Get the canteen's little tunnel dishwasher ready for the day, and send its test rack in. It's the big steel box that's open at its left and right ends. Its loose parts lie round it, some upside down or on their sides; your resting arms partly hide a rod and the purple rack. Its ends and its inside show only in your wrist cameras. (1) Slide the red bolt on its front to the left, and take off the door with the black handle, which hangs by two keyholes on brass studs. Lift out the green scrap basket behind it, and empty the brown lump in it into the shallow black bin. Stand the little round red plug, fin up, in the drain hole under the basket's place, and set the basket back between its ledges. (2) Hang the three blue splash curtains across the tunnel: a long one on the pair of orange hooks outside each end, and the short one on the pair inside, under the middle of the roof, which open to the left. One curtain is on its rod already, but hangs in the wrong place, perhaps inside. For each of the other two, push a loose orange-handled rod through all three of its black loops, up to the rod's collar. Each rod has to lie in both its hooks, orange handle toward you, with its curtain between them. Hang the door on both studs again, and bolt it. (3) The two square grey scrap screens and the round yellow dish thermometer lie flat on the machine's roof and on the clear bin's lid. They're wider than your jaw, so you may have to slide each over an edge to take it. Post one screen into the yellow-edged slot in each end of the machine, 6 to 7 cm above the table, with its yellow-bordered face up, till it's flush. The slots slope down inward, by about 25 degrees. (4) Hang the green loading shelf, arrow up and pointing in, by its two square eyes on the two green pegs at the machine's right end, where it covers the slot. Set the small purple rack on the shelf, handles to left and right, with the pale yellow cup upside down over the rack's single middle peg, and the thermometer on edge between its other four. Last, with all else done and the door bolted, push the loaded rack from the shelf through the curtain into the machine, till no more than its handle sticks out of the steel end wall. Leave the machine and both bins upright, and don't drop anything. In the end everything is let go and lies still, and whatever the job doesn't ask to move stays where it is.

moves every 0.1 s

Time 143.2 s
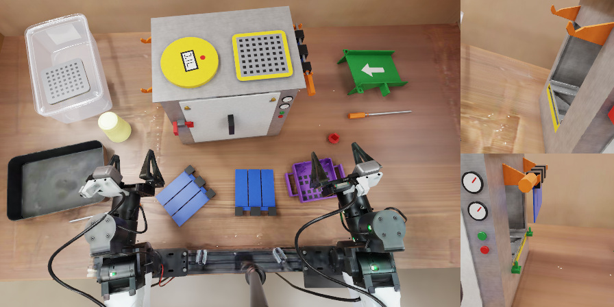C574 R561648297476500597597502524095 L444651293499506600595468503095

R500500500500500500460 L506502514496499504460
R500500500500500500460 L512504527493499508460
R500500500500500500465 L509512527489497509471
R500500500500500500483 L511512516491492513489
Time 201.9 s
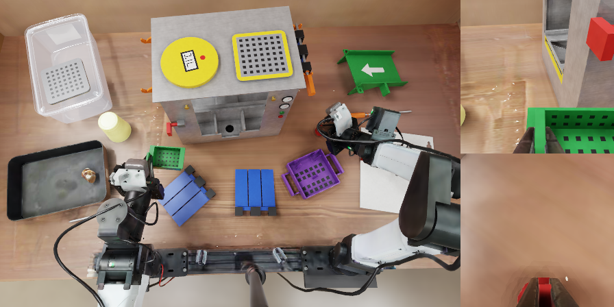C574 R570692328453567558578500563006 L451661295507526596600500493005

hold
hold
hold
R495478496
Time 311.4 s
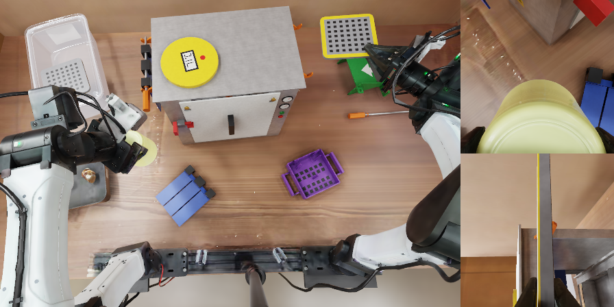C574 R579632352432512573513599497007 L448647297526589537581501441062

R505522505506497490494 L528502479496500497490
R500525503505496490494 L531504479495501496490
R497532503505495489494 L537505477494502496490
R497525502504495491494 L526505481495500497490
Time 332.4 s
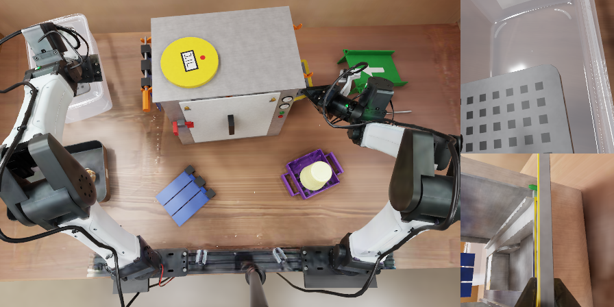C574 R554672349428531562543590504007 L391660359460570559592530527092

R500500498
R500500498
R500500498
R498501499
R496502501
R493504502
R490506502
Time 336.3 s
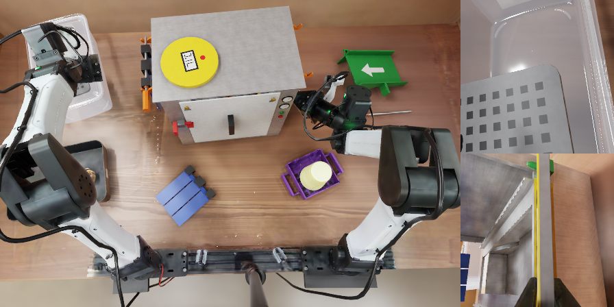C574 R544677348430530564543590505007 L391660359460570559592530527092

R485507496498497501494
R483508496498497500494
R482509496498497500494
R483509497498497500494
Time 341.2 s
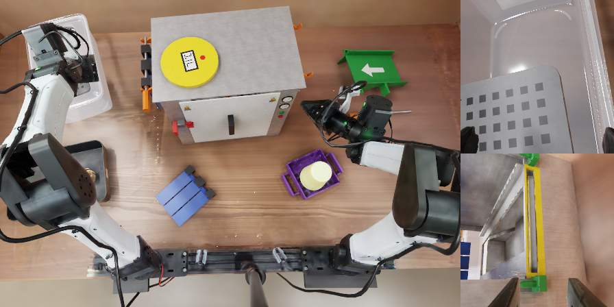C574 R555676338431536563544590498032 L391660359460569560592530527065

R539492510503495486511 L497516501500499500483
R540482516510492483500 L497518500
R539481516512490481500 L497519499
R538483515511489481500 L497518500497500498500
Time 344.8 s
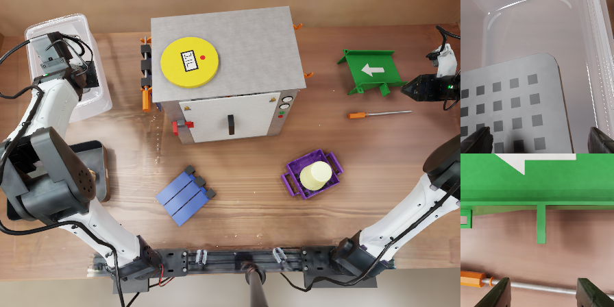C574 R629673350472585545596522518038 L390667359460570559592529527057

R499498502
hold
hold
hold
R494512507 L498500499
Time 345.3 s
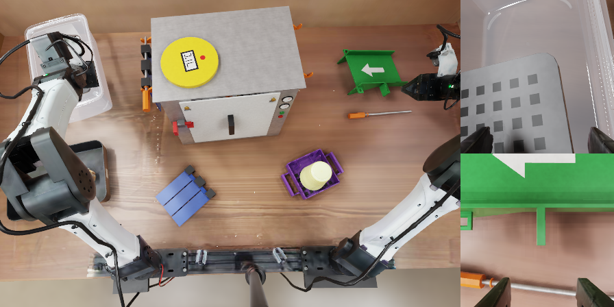C574 R629672350472584546596522518038 L390667359460570559592529527057

R489524514 L496500498
R488531515 L496500498500499500500
R480541513496500503500 L494501497
R479545513495500503500 L494501496
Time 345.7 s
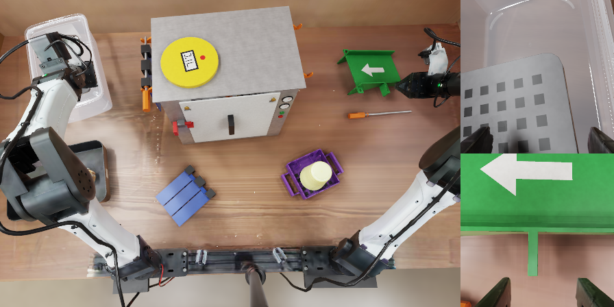C574 R628678356473583549596520519038 L390667359460570559592529527057

R482540510495501503500 L491501495500498500500
R485535507495502502500 L489502493
R488528504496502501500 L487502492499497500500
R490525503496501501500 L486502491499497500500
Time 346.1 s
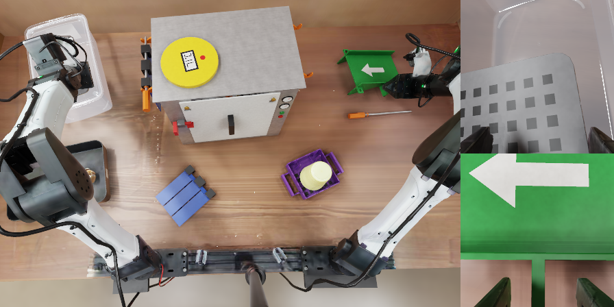C574 R624687361472583549596522519038 L386667358459570559591529530057

R491521500496501501500 L484502490499496500500
R493517499496501500500 L483502489499496500500
R495511498497501500500 L483502489499496500500
R495509497497501500500 L483502489499496500500
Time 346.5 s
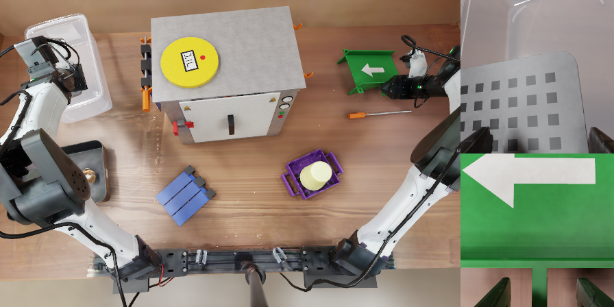C574 R624689361471583548596523518038 L382667355457570557590529533057

R495509497 L483502490499496500500
R495509497 L484502490499497500500
R495508497 L484502490499497501500
R497505498 L486501491499497501500
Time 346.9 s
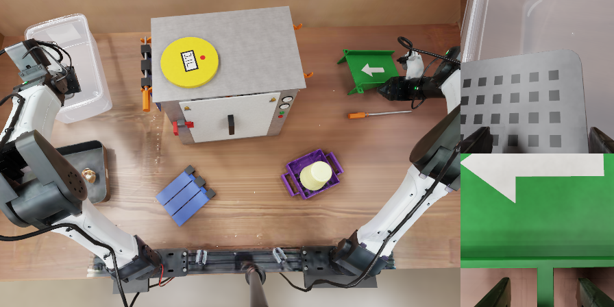C574 R622691360471584546596523517038 L377667353455570556589528536057

R499502499 L488502493
L489502493499498500500
L489502493499498500500
L488501493499497500500
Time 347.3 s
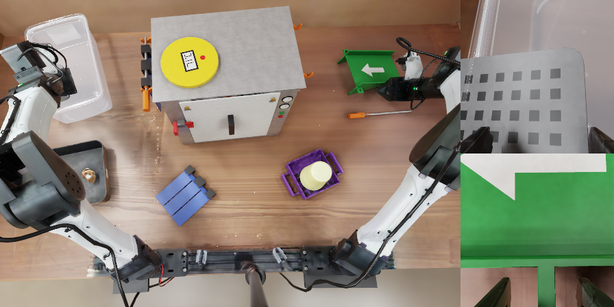C574 R622692360471584546596523517038 L374667351454570555588528537057

L490501494
L493501496
L495500497
L495500498
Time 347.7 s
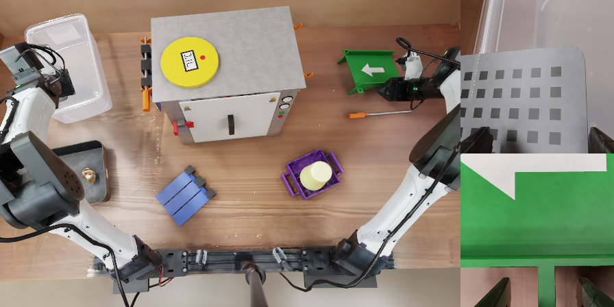C574 R622692360471584546596523517038 L373667351454570555588528538057

L495500497
L496499498
L497499499
L497498499
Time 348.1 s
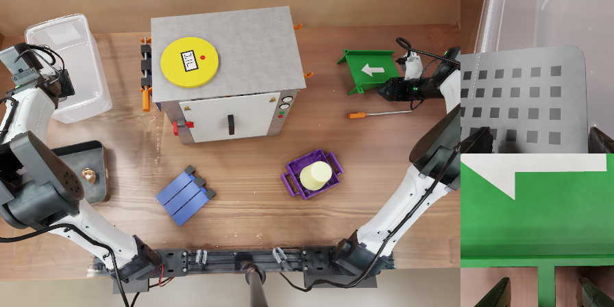C574 R622692360471584546596523517038 L373668351454570555588528538057

L497498499
L498498500
hold
hold
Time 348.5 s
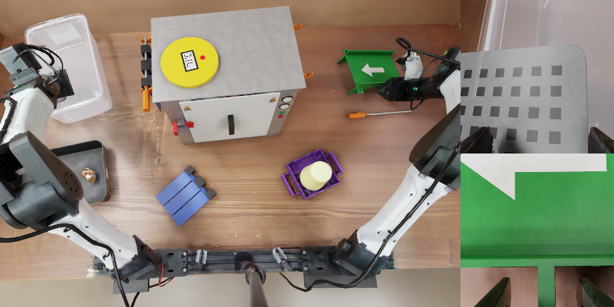C574 R622692360471584546596523517038 L373668350454570554588528538057

hold
R500499500500500500462 L508495504
R500499501500500500462 L516492506
R500499501500500500487 L518482507
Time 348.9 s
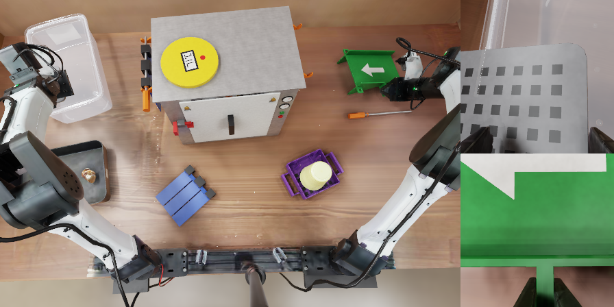C574 R622692360471584546596523517008 L373667350453571552588529538057

R500499501500500500493 L519472508
R496479499500500499493 L517461509503500501500
R492459497500500498493 L513450509505500501500
R480455494501501496493 L508449506507501503500
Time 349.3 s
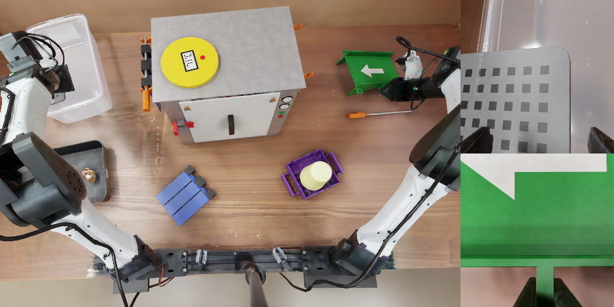C574 R620690358471586543596524516008 L375662351454574549588530537057

R471455493504501493493 L505450503508502505500
R466459492505501492493 L505454500507504505500
R464462490505502492493 L503459495507507509500
R465466489505503491493 L500464492508510512500
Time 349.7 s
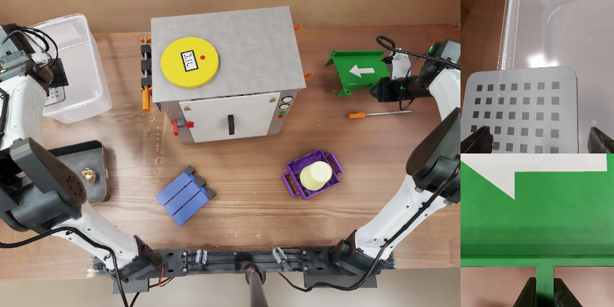C574 R608683354477587543597518517008 L375655351451569554587534536057

R467468488504504492493 L500473487507512513500
R468469488504504492493 L499485481503514512500
R468469489505504491493 L500492480502515512500
R469470489505504491493 L503492482502516512500
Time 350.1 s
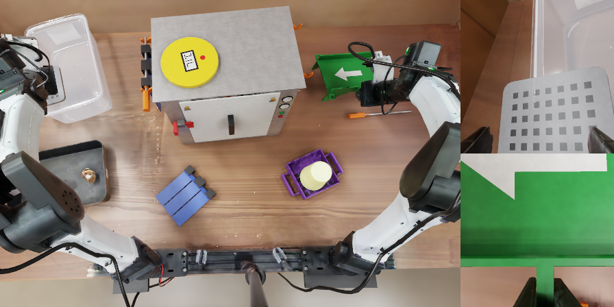C574 R595679348484589543598510516008 L370652346447559561584545530057

R469470489505505491493 L505489484502517512500
R469470489505505491493 L505487484502518513500
R472471489505506491493 L505487485503517513500
R471472490505506491493 L505489484503518514500
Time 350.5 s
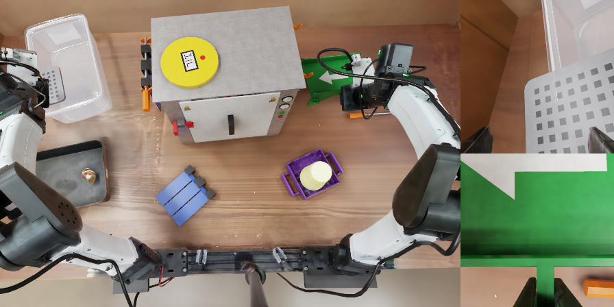C574 R582675343491590543599502516008 L367651341447551568580556521057

R471474490505506492493 L505491483503520515500
R480477494505505494493 L508492486502518512500
R482481496505505495493 L509493485502519514500
R481485496505506496493 L509492485503521516500
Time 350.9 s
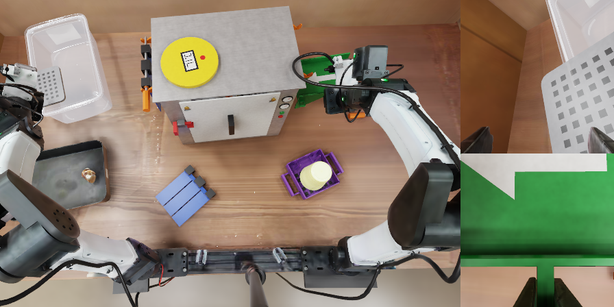C574 R572673340496590544599497515008 L363651336450542575573567511057

R476488497505505497493 L507494481503522518500
R473488499506504498493 L508496479503523519500
R485486502506504498493 L511498480503525520500
R497484503506505499493 L513500482503526520500
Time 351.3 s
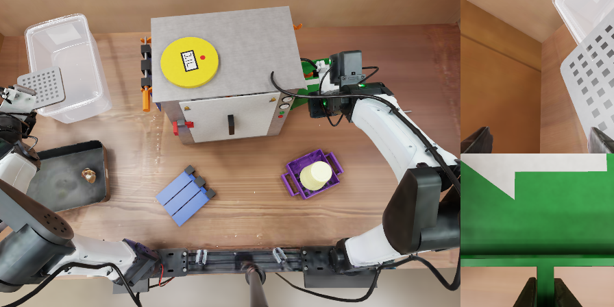C574 R564675339499590543599494513008 L359651328454530584559581503057

R500483503506503500493 L514504483504526520500
R500483503506502500493 L515512483503526519500
R499483504506501500493 L517524484501525517500
R499483504506500500493 L518528484501525517500
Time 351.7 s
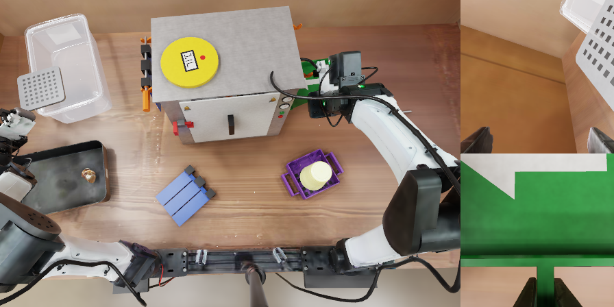C574 R564674339500589545599494512008 L356651321465516592538593499057

R500484504505500500493 L518527485502525518500
R500490502503500500493 L518528485503525517500
R501496501 L519530486503524517500
L519531488503524517500
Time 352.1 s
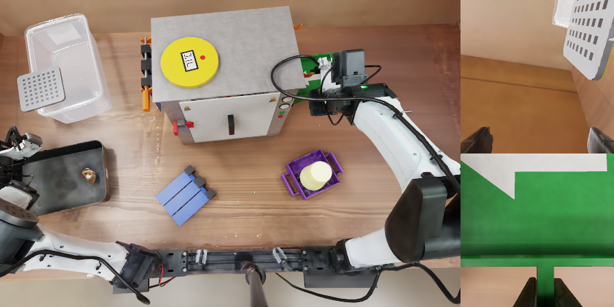C574 R564670339500588548599494512008 L354659315479506598516599498057

L518529497503522516500
L516524504503519514500
L515514508502515510500
L514507510501511506500
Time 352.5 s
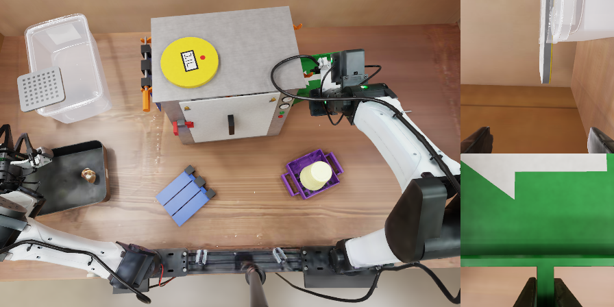C574 R564670339500588548599494512008 L355668315491502600503600498057

L512501512501508504500
L512500514501507502500
L512501513501506501500
L514502515501506500500
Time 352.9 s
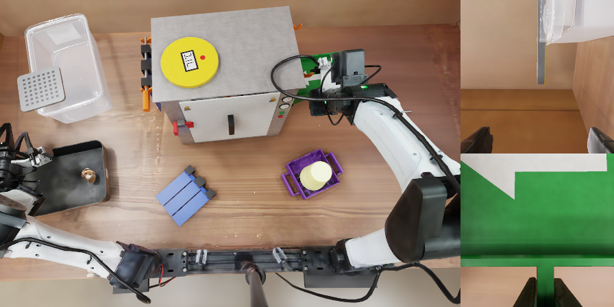C574 R564670339500588548599494512008 L355669317493501600500600499057

L514502515501505500500
L512502515500505500500
L511501514500504500500
L511499511500504500500
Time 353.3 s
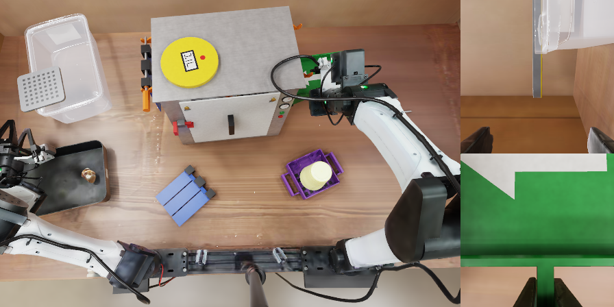C574 R564670339500588548599494512008 L356670320495501600499600499057

L511500508500503499500
L510501507500503499500
L510501507500503499500
L510500507500503499500
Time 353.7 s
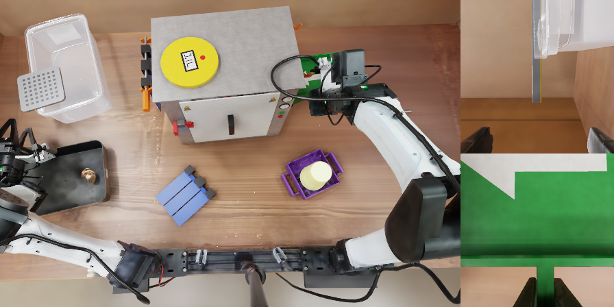C574 R564670339500588548599494512008 L356670320496501600499600499057

L508500505
L505500503
L503500500
L503500500
L502500500
L502500500
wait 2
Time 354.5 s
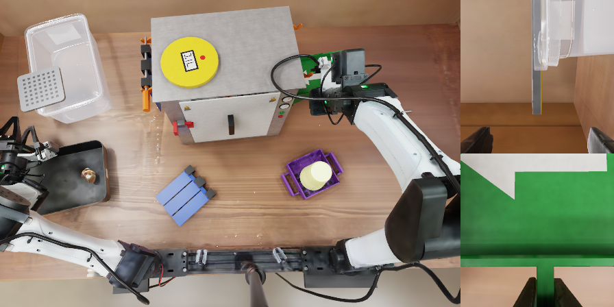C574 R564670339500588548599494512008 L358670322497501600499600499057

R496502499 L500499504500507499488
R492503498 L498498508500514499488
R490504498 L498497513500518500494
R489505497499500500493 L501497515501519501500
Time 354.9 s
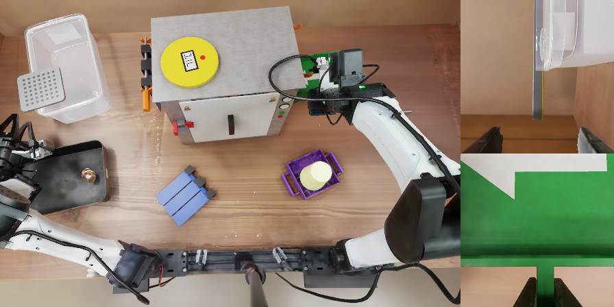C574 R562670339500588548599494512008 L356670325508501600500600499045

R491506498 L505498515501514501500
R493508498 L507500517500509500500
R495508498 L506500512500505499500
R496508498 L503499511
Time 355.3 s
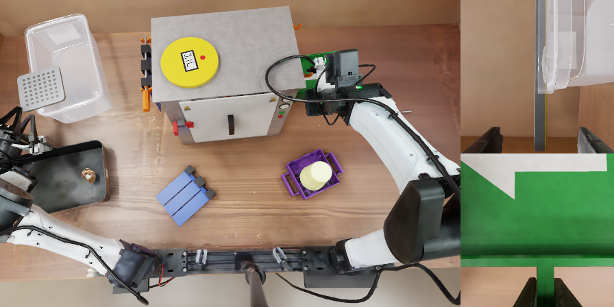C574 R561670339500588548599494511008 L358669330516500599500600500045

R497508498 L500500510
R496508498 L499499511
R497508497 L499499508
R498508496 L498499508
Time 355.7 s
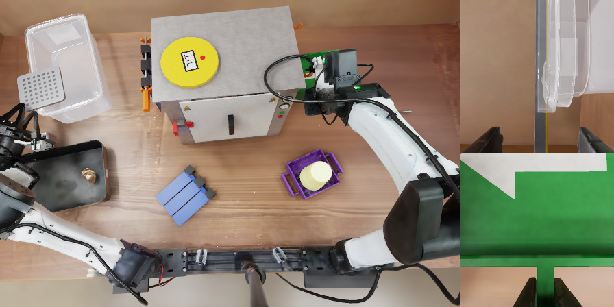C574 R560670340500587549599494511008 L360669332519500598500600500045

R500508496 L496499508
R501508496 L496499510
R501506497 L496500511
R500503499 L495501508
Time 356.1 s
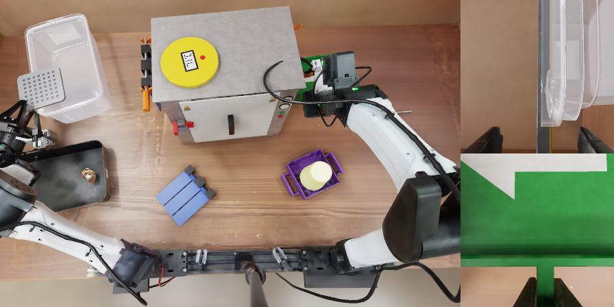C574 R560672339500588547599494511008 L360669335520500598499600500045

L495501505
L494501502
L494500502
L494500502
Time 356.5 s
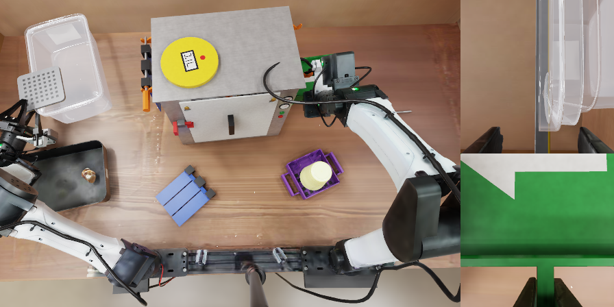C574 R560672339500588547599494511008 L360669335519500598499600500045

L494500502
L495500502
L497500501
L498500500
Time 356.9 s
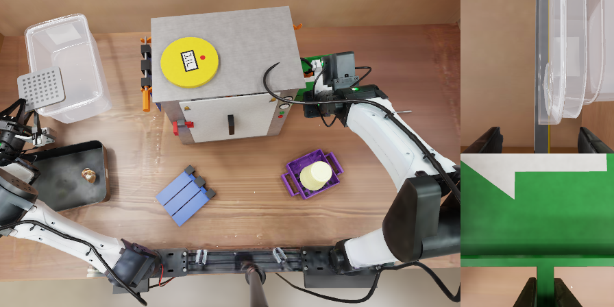C574 R560672339500588547599494511008 L359669335518500598500600500045

hold
hold
R500503500 L499500500500500500460
R500507499 L500500500500500500460
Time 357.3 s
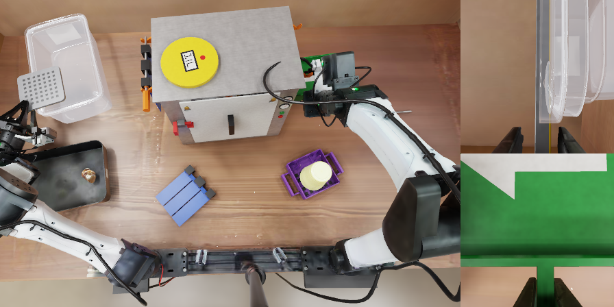C574 R560672339500588548599494511008 L359669336518500598500600500014

R500514498 L500500499500500500479
R500519496498500498493 L500499499500500501494
R501520496498500502493 L500485496500500501495
R502519496498500506493 L500471492500500501495
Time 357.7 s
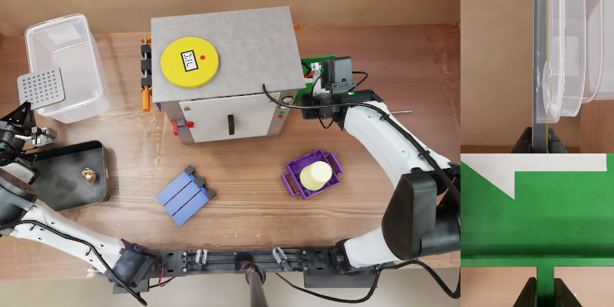C574 R560676339500587549599494511008 L359669336518501598501600499007

R502517496498500506493 L502461494498500496495
R500510497498500505493 L507455498497500491495
R500505497498500504493 L509454501496499488495
R501504497498500503493 L510458503495498485495
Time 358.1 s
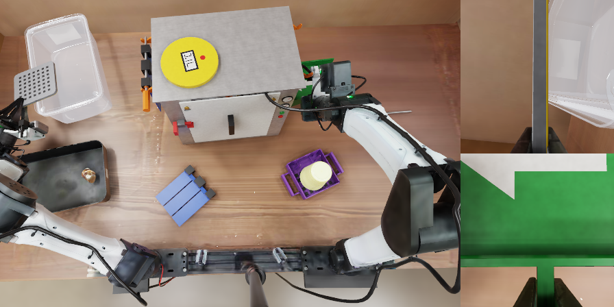C574 R560678339498587549599496511008 L359663336517506598517598491007

R501504497498500503493 L513463505495498482495
R501504497498500503493 L516466507494499481495
R500504497 L519465506494499480495
R500503497 L519462505494499481495
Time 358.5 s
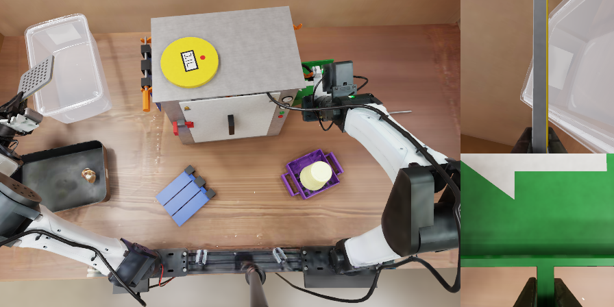C574 R560679339496587549599499511008 L362659338517512598542589482007

R500502497 L520459504495499481495
R500502497 L521458504495500481495
R500502498 L522458503495500481495
R500502498 L523457503495500482495
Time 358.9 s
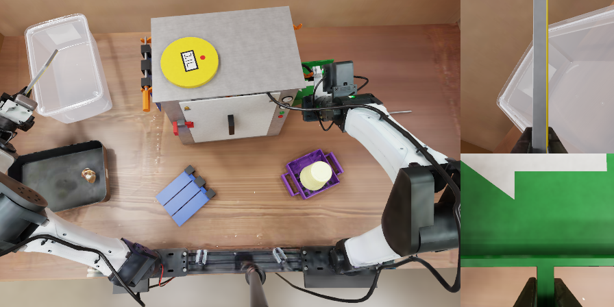C574 R560679339496587549599499511008 L368656339519519596564572473007

R500502498 L523454503496500483495
R500502498 L524454503496500483495
R500502498 L524454502496500483495
R500502498 L525453501496499483495
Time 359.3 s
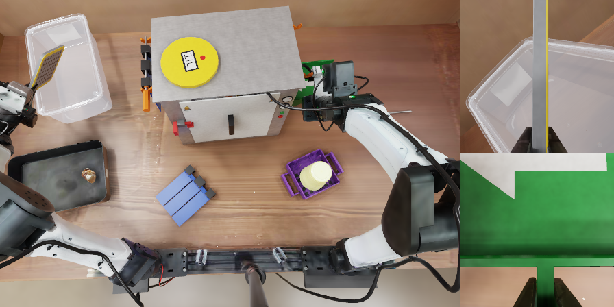C574 R560679339495587549599499511008 L374653340522525594579552468007

R500502498 L526453499496499483495
R500501498 L527454499496500483495
R500501498 L527457498495500483495
R500501498 L527459497495500484495
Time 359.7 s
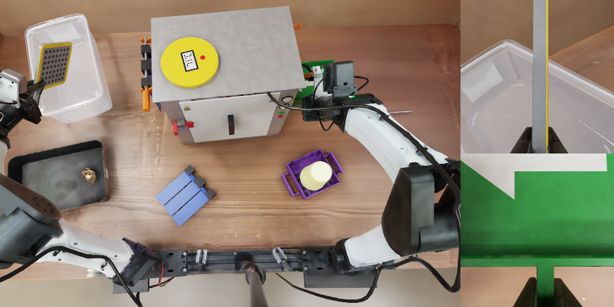C574 R560679339495587549599499511008 L382648340527532591591523465007

R500501498 L527461497496500484495
R500501498 L527461496496500484495
R500501498 L528463496495500484495
L528465495495500484495
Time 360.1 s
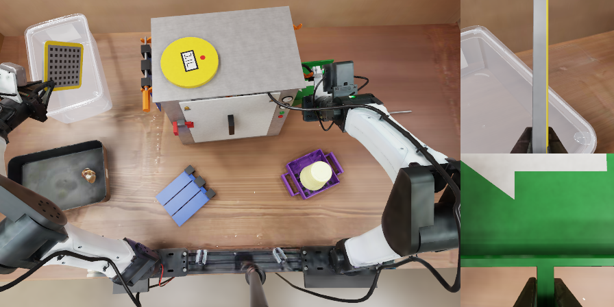C574 R560679339495587549599499511008 L390647338533538587594496466007

L527467495495500484495
L527469495495500484495
L526471495495500484495
L526473495495501484495
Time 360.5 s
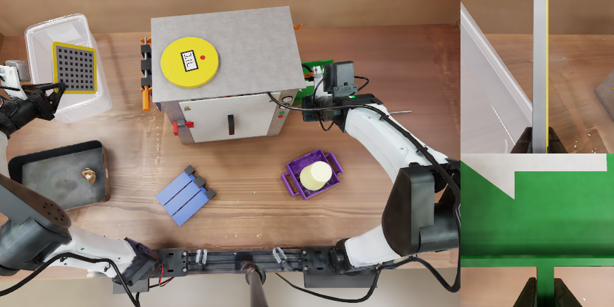C574 R560679339495587549599500511008 L397647337539542582591470472007

L525475494494501484495
L525477495495501484495
L524481496495501484495
L524484496494501482495
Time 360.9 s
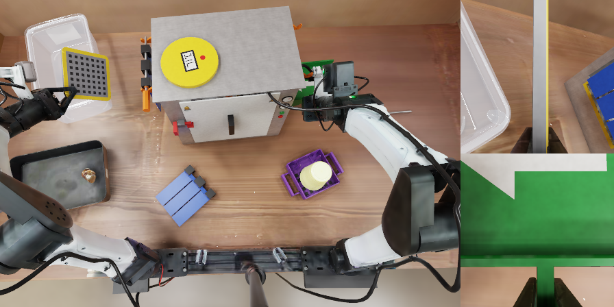C574 R560679339495587549599500511008 L404649334546546576583448481007

L523488497494502482495
L521492498494502481495
L520499500493502480495
L519506500493502478495
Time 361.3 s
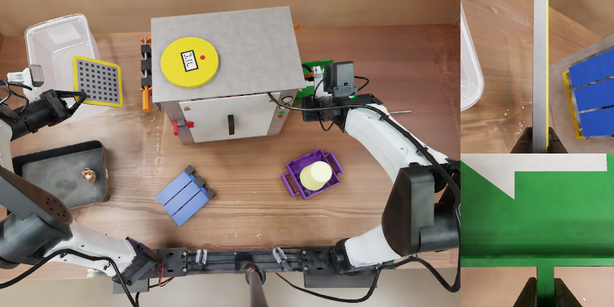C574 R560679339495587549599500511008 L408652332552548570574433491007

L518509501493502478495
L517510501494502477495
L517513502494502477495
L517515504495502477495
